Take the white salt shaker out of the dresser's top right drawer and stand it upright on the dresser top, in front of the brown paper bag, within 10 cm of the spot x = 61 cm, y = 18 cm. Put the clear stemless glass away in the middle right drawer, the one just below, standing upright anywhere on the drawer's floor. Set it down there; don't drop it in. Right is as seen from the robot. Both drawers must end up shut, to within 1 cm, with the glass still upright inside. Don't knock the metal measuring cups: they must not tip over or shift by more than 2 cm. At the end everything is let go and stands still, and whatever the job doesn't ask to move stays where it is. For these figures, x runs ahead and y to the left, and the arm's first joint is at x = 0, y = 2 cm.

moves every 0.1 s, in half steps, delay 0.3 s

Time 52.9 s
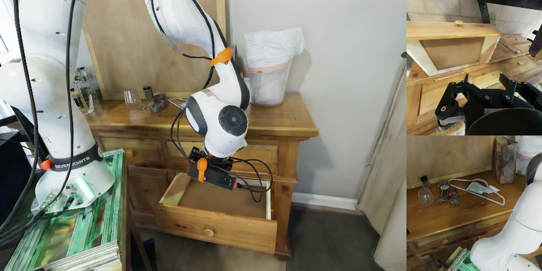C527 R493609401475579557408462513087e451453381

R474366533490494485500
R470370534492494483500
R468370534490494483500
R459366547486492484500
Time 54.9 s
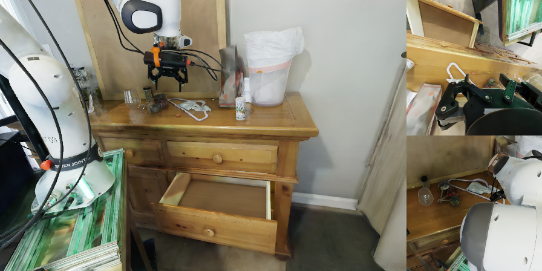C527 R460552447480594529402480498087e391437359

R459494565496496486500
R454494574497496488500
R463496565497496488500
R462498569497494490500
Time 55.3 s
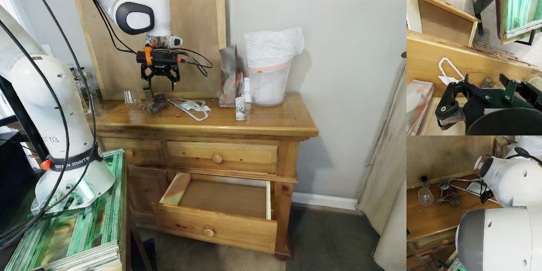C527 R450552456483595525402483495087e390437360

R462502573497494490500
R457502580495494489500
R466502568497494490500
R462502573497494490500
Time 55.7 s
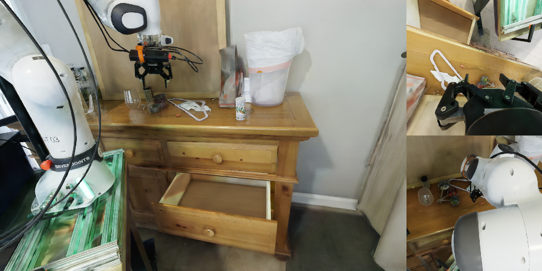C527 R443552464484596522401485493087e390437362

R461502575497494490500
R455502582495494489500
R462502573497494490500
R459500575497494490500
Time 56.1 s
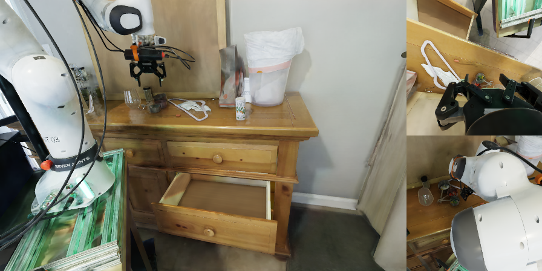C527 R434552474486597518401488491087e392437367

R457500580497492492500
R452500586497492490500
R459500575499494492500
R457502578497494494500
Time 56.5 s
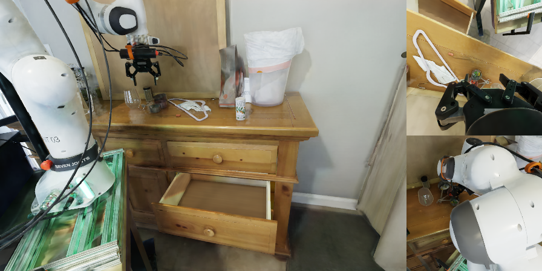C527 R427552482489598514401491488087e395436373

R455502580497494494500
R448502587497492494500
R457500576498494496500
R453500576498492496500
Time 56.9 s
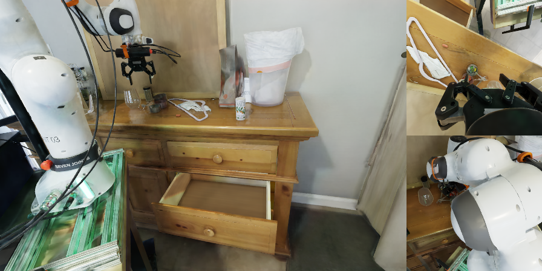C527 R420552490492599511401493486087e399437379

R451500578496492496500
R441498583494492497500
R446498571494494499500
R442498573494492499500
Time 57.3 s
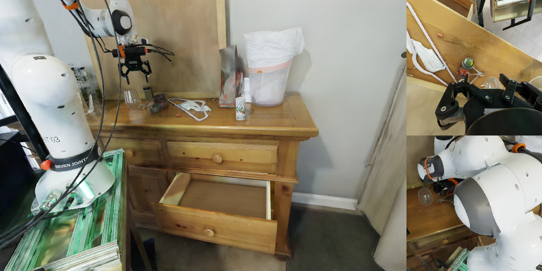C527 R414553500495599509401496483087e404438386

R442498575492492497500
R437496580492492497500
R442494571494494499500
R447496567494494499500
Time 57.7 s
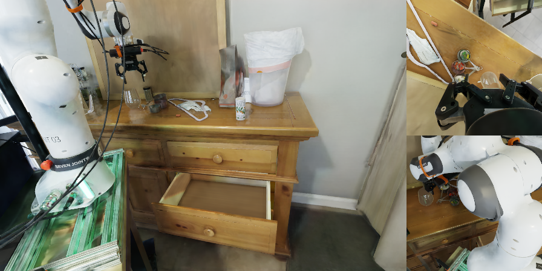C527 R406553509497600506402498481087e411441395

R457496559494494499500
R464494553496494498500
R467494548496494498500
R475494541
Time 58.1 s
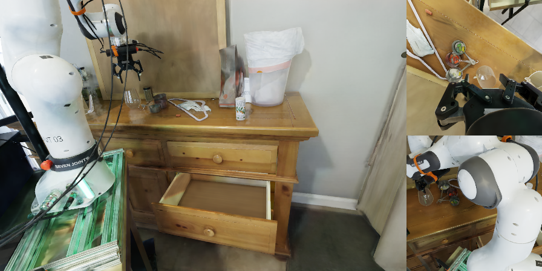C527 R398554517499600503402499478087e415445404

R480494535
R481494530
R483492528498496498500
R485492526
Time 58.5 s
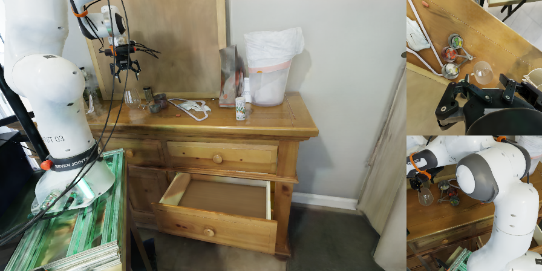C527 R394554522499600501403499477087e417448410

R483492526
R486492522
R490492517
R495492513
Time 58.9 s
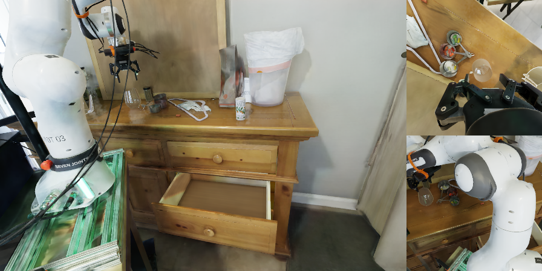C527 R392554525499600500403499476087e417450413

R497490510
R497490508
R497490508
R497492506
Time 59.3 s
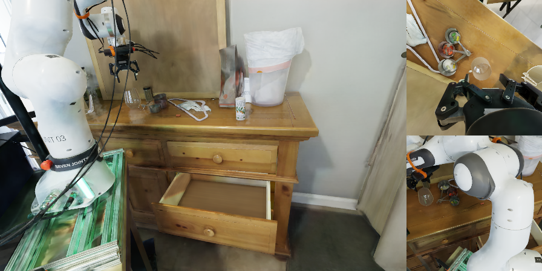C527 R391554526498600500403498476087e417451414

R496494504
hold
hold
hold
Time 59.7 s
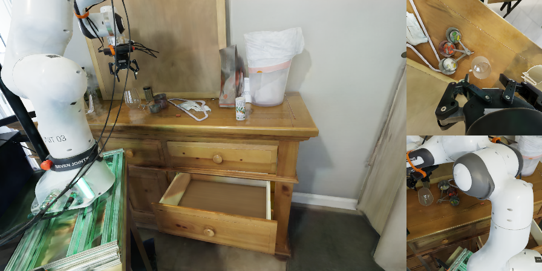C527 R391553527499600500403499475087e417452415

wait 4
R498524502
R496548504
R495548505
R493558505
R493556509
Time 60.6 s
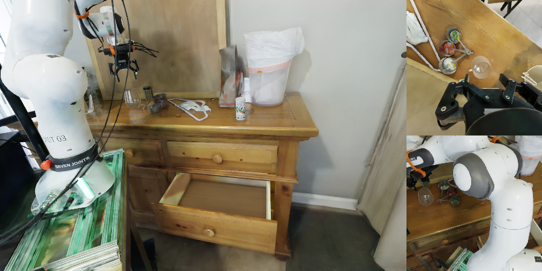C527 R391554527500600499403500475087e417452416

R495552509
R495548507
R495534505
R494528503
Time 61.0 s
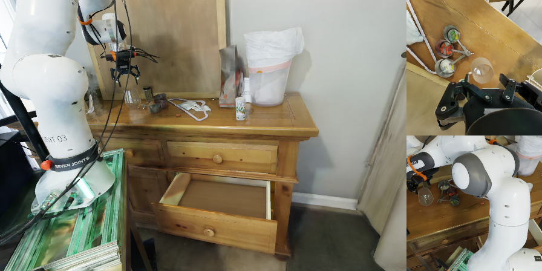C527 R391563527500600497403499475087e418455419

R496524502506500499500
R496524502506500499500
R496522500506500499500
R494522501506502501500
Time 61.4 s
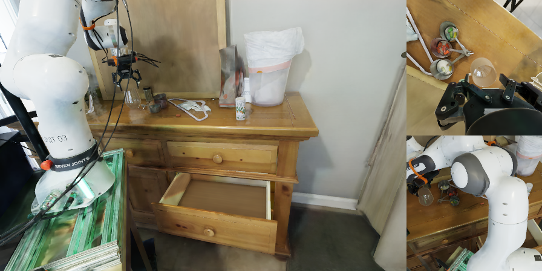C527 R391567527500600497403499474087e419457421

R496524500506502501500
R496520500506502501500
R496516502506502501500
R496510502506502501500
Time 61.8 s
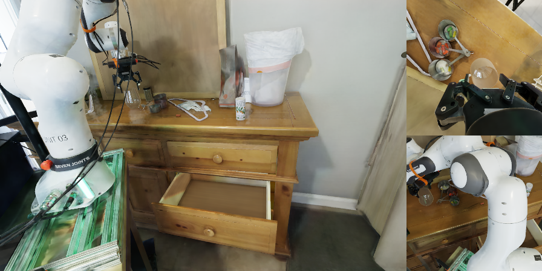C527 R391570527500600497403500474087e419458422

R496506502506502501500
R496504500506500501500
R496504500506500501460
R498504498504500502460
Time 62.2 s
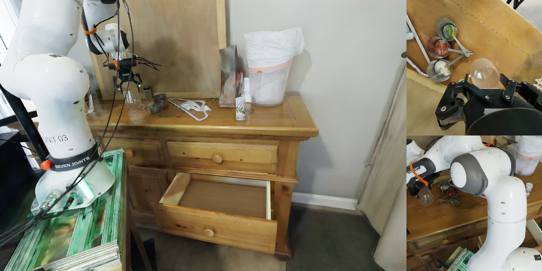C527 R391571527500600497403500474087e419458422

R500502496504502500460
R502500496502502500460
R501500494502500500460
R502500496500500500460
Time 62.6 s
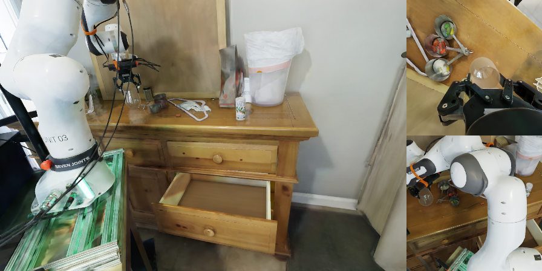C527 R390571528500600499403499475077e419458422

R504500496
R504500496
R504500496
R502500496
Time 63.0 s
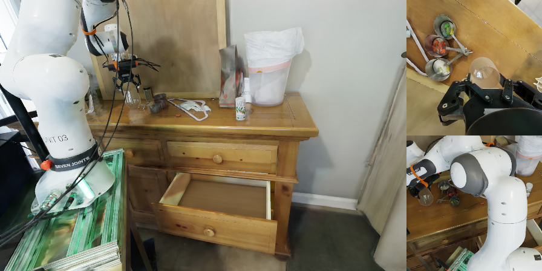C527 R390571528500600500403500475077e419457421

R502500496
R502500496
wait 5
R500468498
R500434498
R512396480500502500490
R520362463
R531380442500504500490
R541414423500504500490
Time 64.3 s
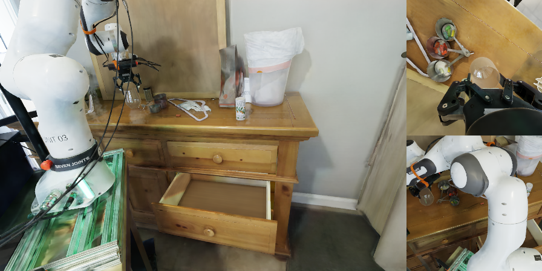C527 R392566526500600500403500477077e418454417

R546452410500506498490
R535476423
R532486428502504500490
R530486432506504501490
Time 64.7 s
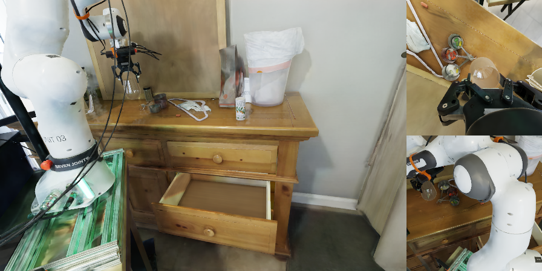C527 R398555518500600499402500481077e415448409

R536484429506504501490
R530480444508502501490
R534478444508502499490
R535478441510504499490
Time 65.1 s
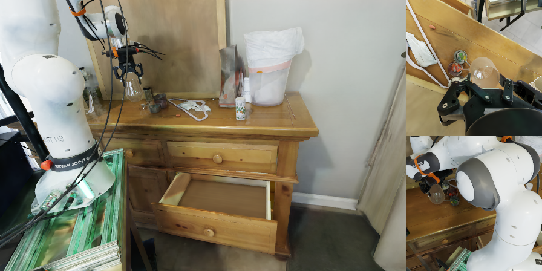C527 R405556506500600496401499485077e412442399

R541480435510504499490
R536480449510502499490
R538478447510502499490
R540478445508502499490
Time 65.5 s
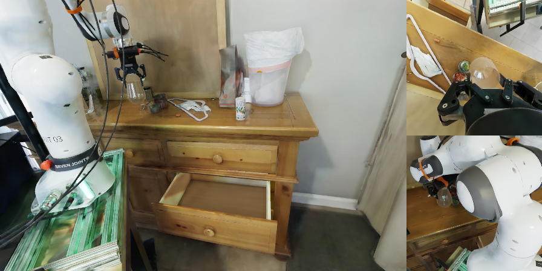C527 R411557495499600496401499490077e407439390

R543480439508504499490
R535480454508502497490
R537480451510502497490
R538480449510502497490
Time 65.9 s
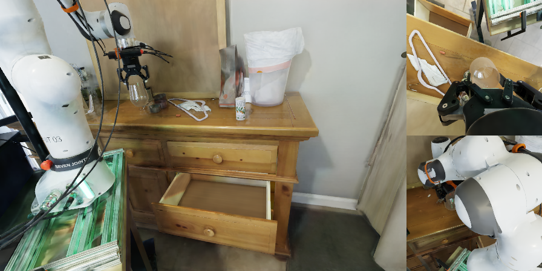C527 R418557485499600496400498494077e402437382

R544482442510504499490
R537480455510502499490
R539480453510502497490
R541480451510502497490
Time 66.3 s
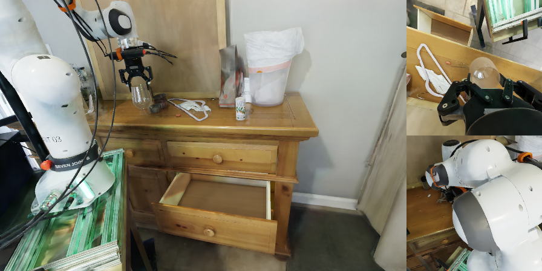C527 R425557473499600496400499499077e396436374

R546482444508502497490
R539482457508502497490
R541482455508502497490
R541482453508502497490
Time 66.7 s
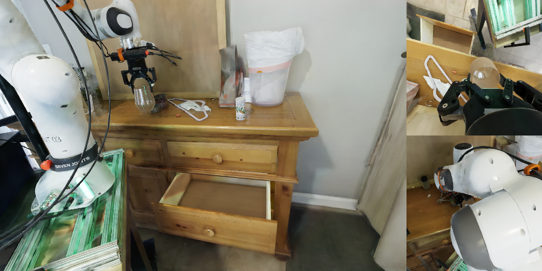C527 R431558462499600496400499503077e391437367

R546482444508502497490
R539480457508502497490
R541480455508502497490
R544480450508502497490
